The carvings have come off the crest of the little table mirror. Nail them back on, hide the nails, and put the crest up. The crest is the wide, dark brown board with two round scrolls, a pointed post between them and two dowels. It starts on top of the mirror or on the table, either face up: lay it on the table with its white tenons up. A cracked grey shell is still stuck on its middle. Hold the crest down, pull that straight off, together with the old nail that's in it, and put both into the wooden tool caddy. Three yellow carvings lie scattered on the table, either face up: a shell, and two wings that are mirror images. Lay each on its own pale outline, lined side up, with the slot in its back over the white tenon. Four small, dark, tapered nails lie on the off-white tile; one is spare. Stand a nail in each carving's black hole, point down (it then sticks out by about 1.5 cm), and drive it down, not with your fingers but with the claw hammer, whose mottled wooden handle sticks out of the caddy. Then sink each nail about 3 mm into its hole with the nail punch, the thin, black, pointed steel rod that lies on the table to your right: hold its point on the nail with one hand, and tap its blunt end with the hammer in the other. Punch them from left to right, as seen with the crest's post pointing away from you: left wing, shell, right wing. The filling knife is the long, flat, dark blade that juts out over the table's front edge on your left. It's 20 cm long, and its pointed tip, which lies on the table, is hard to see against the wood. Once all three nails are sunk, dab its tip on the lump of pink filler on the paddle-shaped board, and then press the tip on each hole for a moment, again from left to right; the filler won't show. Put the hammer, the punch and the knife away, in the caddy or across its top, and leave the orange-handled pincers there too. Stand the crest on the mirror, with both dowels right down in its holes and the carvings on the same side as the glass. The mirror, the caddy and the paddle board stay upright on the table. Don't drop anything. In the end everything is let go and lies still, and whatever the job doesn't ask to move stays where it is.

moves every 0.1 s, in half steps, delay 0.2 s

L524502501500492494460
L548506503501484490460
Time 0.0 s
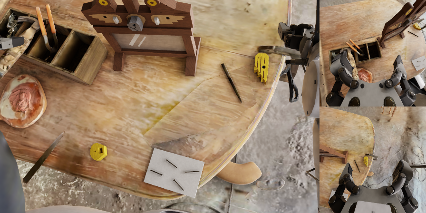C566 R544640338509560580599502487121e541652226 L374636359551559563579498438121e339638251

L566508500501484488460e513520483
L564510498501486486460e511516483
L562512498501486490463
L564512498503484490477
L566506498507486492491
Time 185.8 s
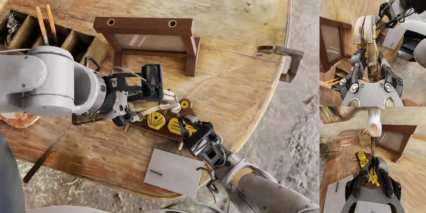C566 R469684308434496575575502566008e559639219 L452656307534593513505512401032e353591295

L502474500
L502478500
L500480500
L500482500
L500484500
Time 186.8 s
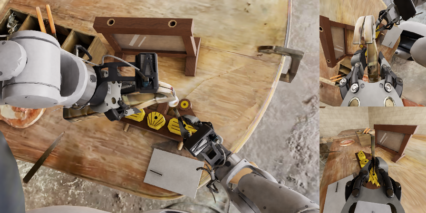C566 R469684308434496575575502566008e559639219 L452647307534593513504512401032e352586295

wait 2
R500490500 L489478509500498500490
R500480500 L475458520
R502470500 L464464534504496502490
R502466504 L458482541504494502490
R491460513510498493493 L454494539502494504490
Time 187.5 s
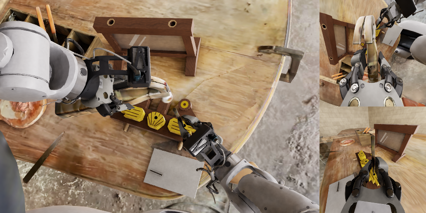C566 R469682308434497575575502566008e560638220 L448641310533593514505513401032e349584293

R477456521517496485493 L452494539502494504490
R466464528523492479493 L452496539502494504490
R456480531525490476493 L452496539502494504490
R456490533526490474493 L452498539502494502490e477490477
R454490533526488472493 L452500539502494502490e479490477
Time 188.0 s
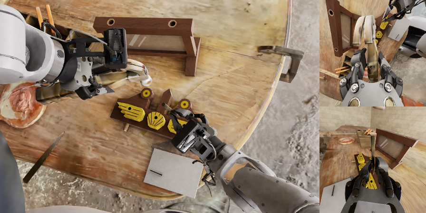C566 R464677312431498572572485568008e560636223 L438640318530594516508514401032e343584288

R454490535526488472493 L452502541502492504490
R454488535528490474493e473502542 L452504539502494504490
R454490533528490474493e472500540 L452506537502494504490
R454488535526490474493 L452508539500494504490
R454488535526490472493 L452510537500494504490
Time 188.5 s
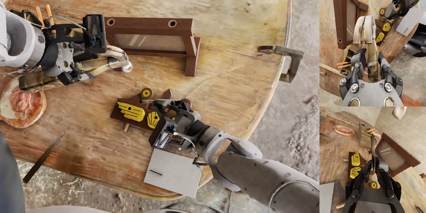C566 R454677319424501565557453567008e554636234 L426640327527594519511517402032e338583283

R454488533526488472493 L450512537502494504490
R454488533526488474493 L452514535502494504490
R454490533526490472493 L454514535500494502490
R452490531526490472493 L454516537500494502490
R452488531526488472493 L452516537500494504490
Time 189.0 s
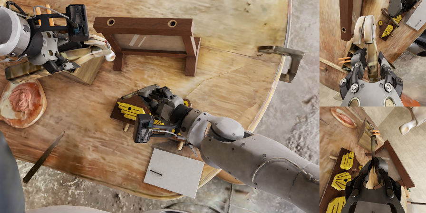C566 R442678328420509559533424556008e546633246 L414643337524595522515518403032e335584280

R452490533526488472493 L454518535500494504490
R452490533526488472493 L454518535502494504490
R469490518517492485493 L454520535502494504490
R486490505506496498493e490502505 L454520533
R496496500 L454522533500496502490
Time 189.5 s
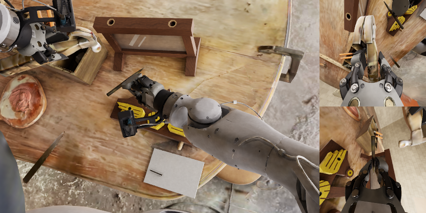C566 R433677335418515555511410541008e538629254 L403647346520595524519521404032e333585278

R498494500 L452522535500494504490
R498492500 L454524533500494504490
R496492498 L456524533500494504490
R498494500 L458526531
R498496500 L458526533502496502490
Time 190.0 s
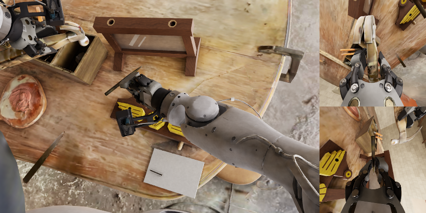C566 R432677335418516554510410541008e538630255 L392651354517595525521522405032e333587277

L458528533502494504490
L458530531500494504490
L460530531
L460530531500496504490
L460532531500494504490
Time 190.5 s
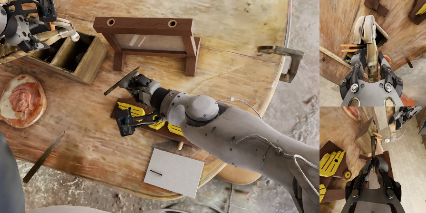C566 R432676335417515554511410541008e538630255 L382658362514595527524523406032e333588278

L462534528500496504490
L460534529
L462536528500496504490
L469542524500496504490
L477550517500496502490
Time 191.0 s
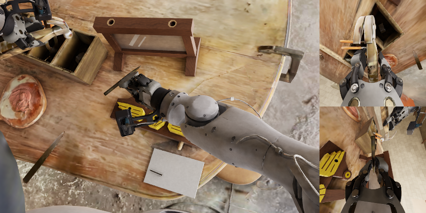C566 R432676335417515554511410541008e538630255 L371666370511595529527525407032e336590281

L487552509
L492548502
L498540500
L498524498
L498520498
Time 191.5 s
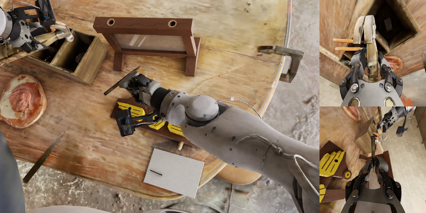C566 R432676335417515554511410541008e538630255 L368677373510595529528525407032e338593284

L498524496
L498526496
L496524496
L496522496
L498516500
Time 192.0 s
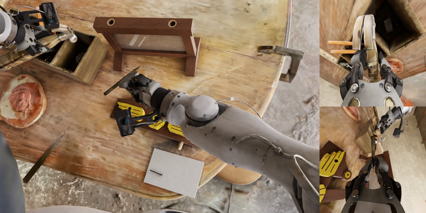C566 R432676335417515554511410541008e538630255 L368680373510595529528525407032e339594285

L498516500
L498512500
L498506500
L498504500
L498504500
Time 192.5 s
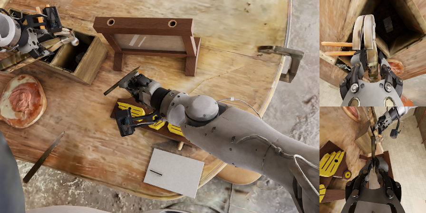C566 R432676335417515554511410541008e537630255 L368684373510595529528525407032e339595285

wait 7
L498502500500500502519
L498500500500500502519
L498500498500500500516
hold
hold
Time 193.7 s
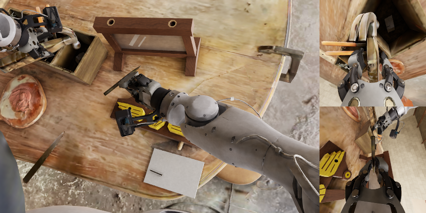C566 R432676335417515554511410541008e537630255 L368684373509595530528526408049e340595285

hold
hold
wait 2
L500460496
L497422490
L511414483506496494500
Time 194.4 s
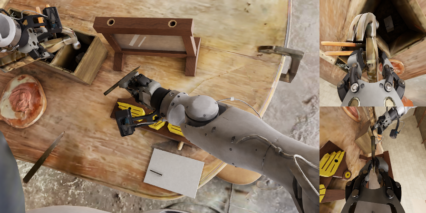C566 R432676335417515554511410541008e537630255 L368682371509596528528525407049e338594283

L526428468507494488500
L535456458505492486483
L538474460505492486483
L539486456505492486488
L537486456505490486500
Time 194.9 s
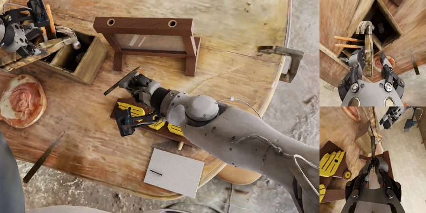C566 R432676335417515554511410541008e537630255 L373668365515593532535526410039e331590275

L537488456505492484500
L537488456505492484500
L535490456503490486500
L537490456501490486500
L539490456501490486500
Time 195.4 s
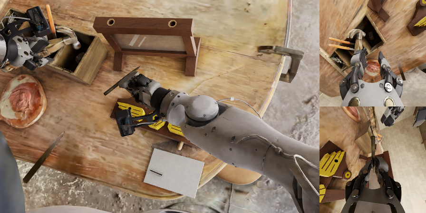C566 R432676335417515554511410541008e537630255 L383665353525589539547523415032e325590265

L539490456501490488500
L539492454499490488500
L539494454499488488500
L539496454499488488500
L541496453497490488500
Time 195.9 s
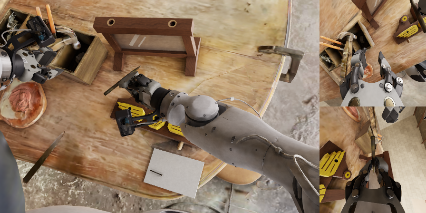C566 R432676335417515554511410541008e537630255 L392662342531585542559518421032e322589259

L539496456495488490500
L539496456495488490500
L541498455496490492500
L543500457496490492500
L548502461496490492500
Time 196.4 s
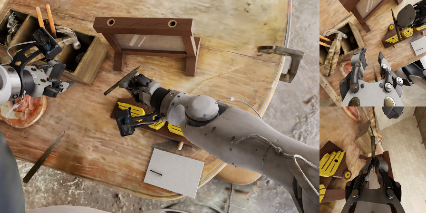C566 R432676335417515554511410541008e537630255 L401661332534584544568511427032e321589256

L550504463494490494500
L533504476496496496500
L531504482498498498500
L533506488498494498500
L539506484496498498500
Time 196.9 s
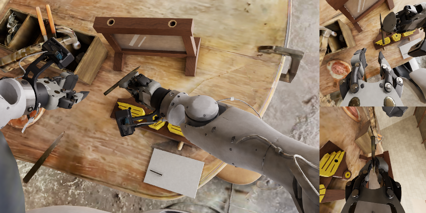C566 R432676335417515554511410541008e537630255 L411662324534583544574505433032e323590260

L521506491
L518506495498500498500
L518506497
L518504497498498500500
L516504497e509516515
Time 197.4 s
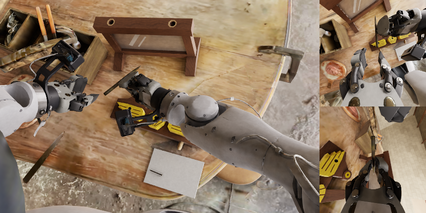C566 R432676335417515554511410541008e537630255 L417663322534584543576502435032e325591265

L516504497498498500500e507516514
L514506497
L514504499500498498500
L510502499
L506500500
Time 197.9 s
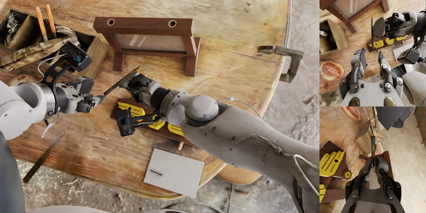C566 R432676335417515554511410541008e537630255 L421664321534584542577501436032e327593269

hold
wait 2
L507514510
L509524515
L505524514498498500500
L505520510
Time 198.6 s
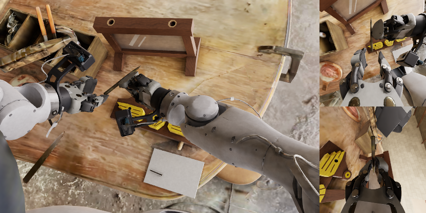C566 R432676335417515554511410541008e537630255 L423665322534584543577501437032e328594271

L507518510
L506518508
L504514506
L502514506
L500510506
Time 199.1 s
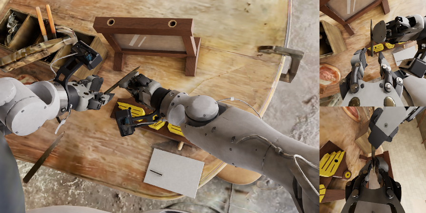C566 R432676335417515554511410541008e537630255 L425670324534584542578500437032e331596274

L502510506
L504512506
L502510504
L498504502
hold
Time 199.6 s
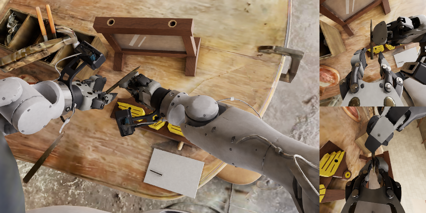C566 R432676335417515554511410541008e537630255 L425673325534584542578500437032e332597276

L498500502502500500468
L498500502502500500468
L498502500500500502480
L500502500500500502492
L500502500500500500492
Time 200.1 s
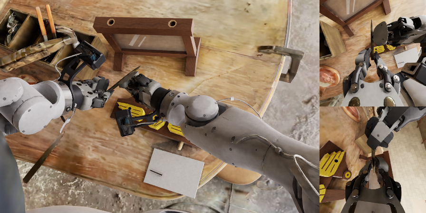C566 R432676335417515554511410541008e537630255 L425672326534584543578500437008e332597276

L500502500500500500492
hold
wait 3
R500500500500500500523
R500500500500500500523
R500500500500500500519
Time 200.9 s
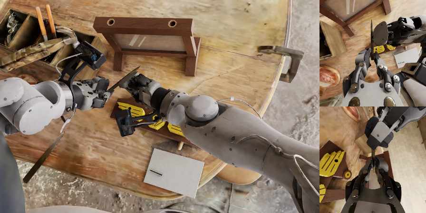C566 R432676335417515554511410541010e537630255 L425673326534584543578501437008e332597276

hold
hold
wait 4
R521496487 L494488498498496496492
R540492473 L488478495498492492492
R556496470496504500500 L482482503495484482492
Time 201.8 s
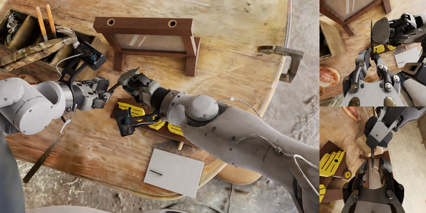C566 R433676334417515554511410541030e539629254 L425673326534584542578500438008e331597275

R558500470490506501500 L481490509490478475492
R558502470482510503500 L475498514488474473492
R558504472476514505500 L475498518490474475492
R558502470474514506500 L475498516490474475492
R558502472474514506500 L475496516489472477492
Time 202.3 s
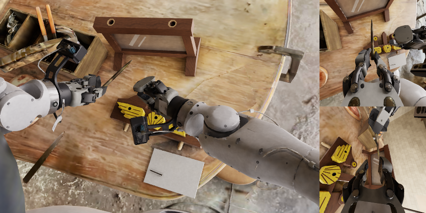C566 R446675327420519557516415550030e551626246 L421669328544579544586478454008e326594268

R558502472476516505500 L473498516489470479492
R559502474476516505500 L475496518491470479492
R556502470474514506500 L475498516491468481492
R558502472474514506500 L475496516491466483492
R558500472474516508500e535492446 L477496513491466485492
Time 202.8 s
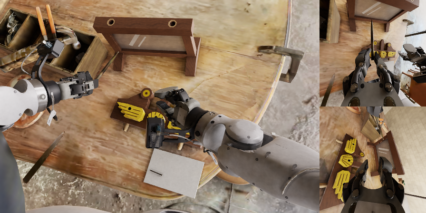C566 R460676319427529562528430566030e562623236 L416668332547573549588456481008e324592262

R559500474474516506500e533492444 L479496513491466487492
R558502470474516506500 L481496513489466489492
R558502472476516505500 L481496513489466491492
R556504470474514506500 L481494513490466493492
R556504470474514508500 L483494513490466493492
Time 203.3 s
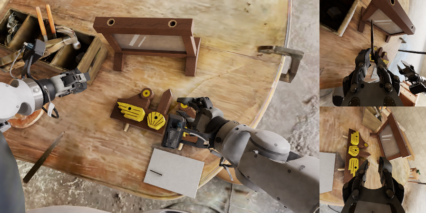C566 R473676313433539563541448575030e569619224 L409667336538573557583446514008e323592261

R559500474476516505500 L485492515490466495492
R561502474474516506500 L485492513488466497492
R559498474476514505500 L485490515488466499492
R559500474476514505500 L483490517486466501492
R558500472476516505500 L483490519486468503492
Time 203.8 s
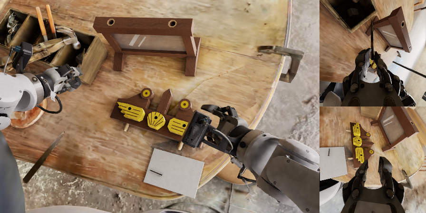C566 R487677305438550561553469579030e574614213 L404667339521579558572448546008e325593265

R558500472474516506500 L483490521486468505492
R558500472474514506500 L483492519484468505492
R559500474476514503500 L483492519482468507492
R559500474476516503500 L481500521482470507492
R557500474476516505500 L483508521482470507492
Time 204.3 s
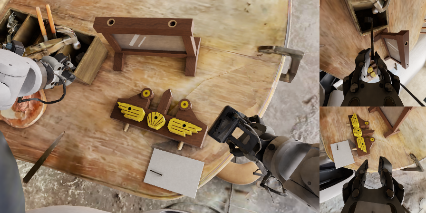C566 R499677299442559556563489577030e577609203 L399666343502587549558459570008e329596272

R535500486486510503500 L489530513488480505492
R516500497 L498548508496492502492
L498558498
L498552494
L500540494
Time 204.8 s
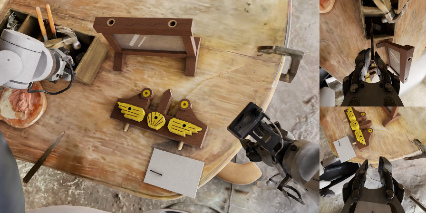C566 R507677295445564553570500572030e577605197 L396673346490591540546469583008e335599280

L496532498
L494526504
L492522504
L494518502
L498512500
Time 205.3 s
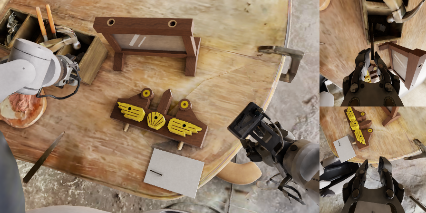C566 R508677295445565553570500572030e577605197 L395681347490591540546469583008e336601281

L496510500
L494510504e500488504
L490512505e500488504
L490510505
L494506502
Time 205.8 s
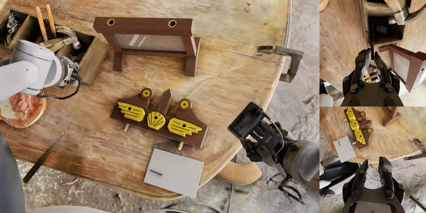C566 R508677295445565553570500572030e577605197 L394683348490591540546469583008e337601281

L496504500
hold
hold
hold
L500502498500500500514
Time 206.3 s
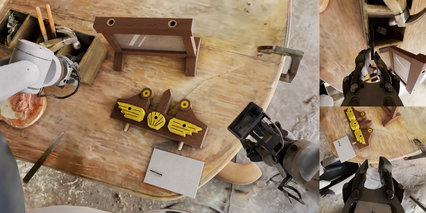C566 R508677295445565553570500572030e577605197 L393684349490591540546469583008e337601281

L500500500500500500512
L500500500500500498510
hold
L501464484
L506430468
L492436466508514504524
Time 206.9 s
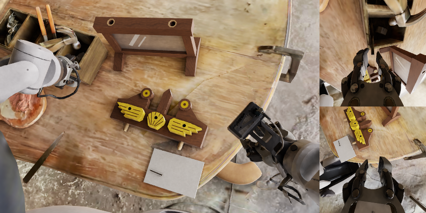C566 R508677295445565553570500572030e577605197 L393683348490592539546469583019e336600280

L474462468514526507524
L459488460513528509516
L455498459513530509500
L455504457513530511500
L453506455513528511500
